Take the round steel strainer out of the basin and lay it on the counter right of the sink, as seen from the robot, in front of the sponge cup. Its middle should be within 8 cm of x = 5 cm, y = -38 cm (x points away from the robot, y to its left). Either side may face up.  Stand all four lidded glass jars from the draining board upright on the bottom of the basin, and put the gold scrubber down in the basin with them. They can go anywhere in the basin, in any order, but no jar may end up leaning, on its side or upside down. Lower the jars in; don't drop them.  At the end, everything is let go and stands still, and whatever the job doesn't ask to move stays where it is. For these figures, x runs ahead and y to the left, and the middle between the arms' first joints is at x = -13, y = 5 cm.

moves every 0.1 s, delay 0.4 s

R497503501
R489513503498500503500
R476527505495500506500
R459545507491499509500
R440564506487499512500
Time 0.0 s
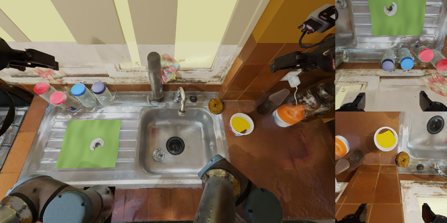C564 R588583326499587549400500498088 L411582325500587550400501499088

R422582502483499513500
R405597492479499513500
R422579491483499509500
R413586479480499507500
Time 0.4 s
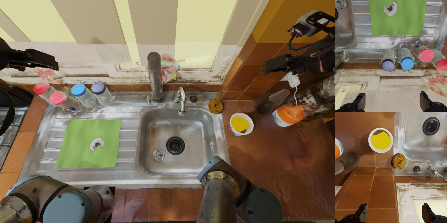C564 R583588327495589546400496498088 L411582325500587550400501499088

R407593464478499505500
R425575468482500503500
R418585452480500501500
R416591436478500498500
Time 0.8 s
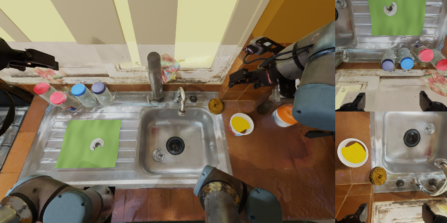C564 R564608327485594532401485498088 L411582325500587550400501499088

R434573445483500497500
R434579430482499495500
R439580418482499492500
R454563433486499493500
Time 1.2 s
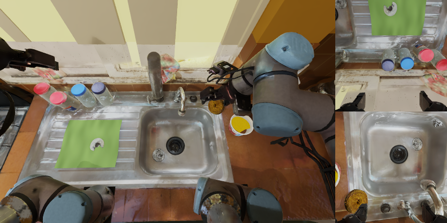C564 R543628319482597516402481500088 L411582325500587550400501499088

R459565424486499491500
R467561421488499489500
R473559420489499489500
R480552426491499489500
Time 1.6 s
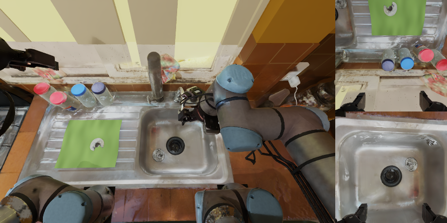C564 R527648303485599501401485503088 L411582325500587550400501499088

R488540442494499491500
R493526461496500494500
R497515477498500496500
R499508488
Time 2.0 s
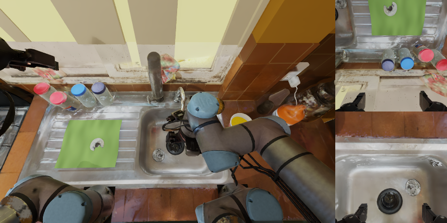C564 R518663285493599490400493503088 L411582325500587550400501499088

R499504494
R500502497
hold
hold
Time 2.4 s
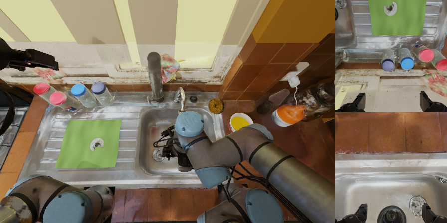C564 R515670273499599486400499503088 L411582325500587550400501499088

R498502502500501500500
R492508508500505500500
R483518515500511501500
R473530523500519501500
